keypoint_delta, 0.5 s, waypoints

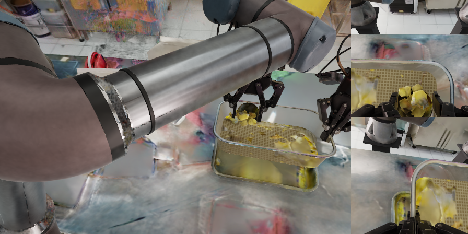R 331 618 322, -41 75 -52, -90 -27 33, 4. L 126 556 358, -11 88 -47, -97 -1 22, 56. Camera 769, -8 83 55, 100 9 0

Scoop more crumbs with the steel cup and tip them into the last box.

R499499498496502504504504501 L498494501542502493466501512
